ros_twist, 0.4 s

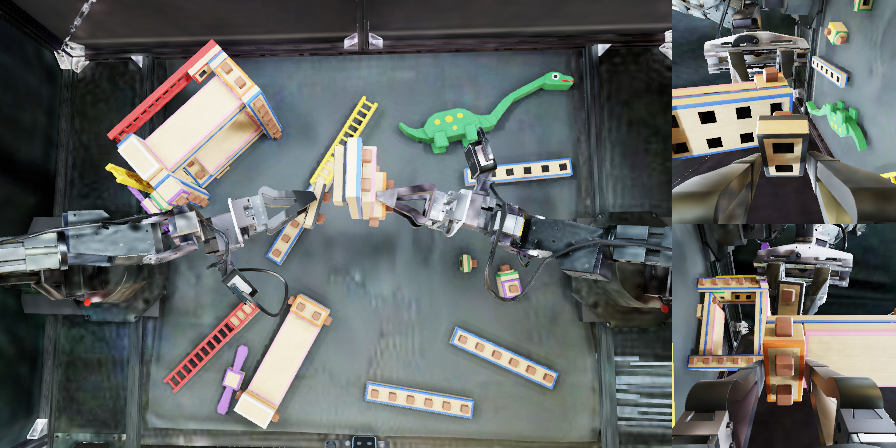R 100 -28 218, 28 96 -1, 1 1 100, 31. L 92 82 226, 26 -94 -22, -2 23 -97, 30. Camera -6 5 862, 10 6 -99, 0 -100 -6

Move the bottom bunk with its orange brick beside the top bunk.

right_twist: {linear: {x: 0.000, y: 0.000, z: 0.000}, angular: {x: 0.00, y: 0.00, z: 0.00}}
right_gripper: {position: 0.000}
left_twist: {linear: {x: 0.011, y: -0.026, z: -0.009}, angular: {x: 0.02, y: -0.11, z: 0.00}}
left_gripper: {position: 0.000}
